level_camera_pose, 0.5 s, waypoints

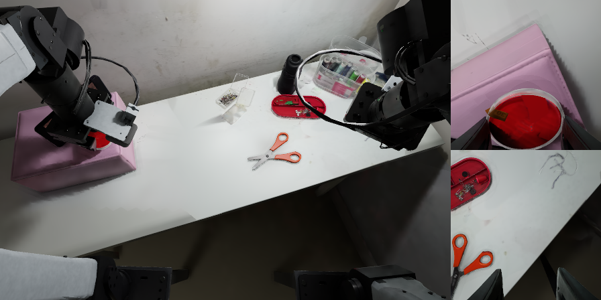R 248 381 225, 21 91 35, 86 0 -52, 40. L -271 437 241, -12 99 0, -22 -2 -97, 53. Camera 569, -2 91 42, 100 2 0
R562595306521591535586500448040 L432609310488599500478498403053

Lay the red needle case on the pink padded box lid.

R562595306522591535585500448042 L430611312487599501477498403049
